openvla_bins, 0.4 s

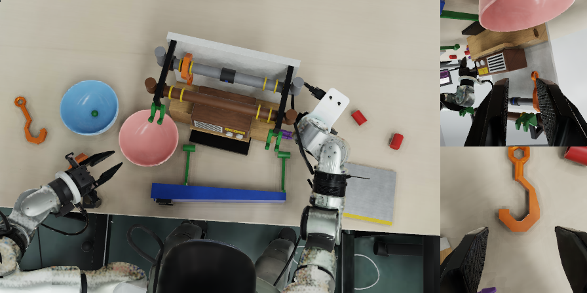R 216 -50 932, 29 -18 94, 79 59 -14, 56. L -212 27 818, 66 -46 59, -58 -82 1, 24. Camera 940, 0 -26 -97

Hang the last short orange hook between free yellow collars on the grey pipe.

127 129 130 127 128 128 175 128 128 128 128 128 128 73
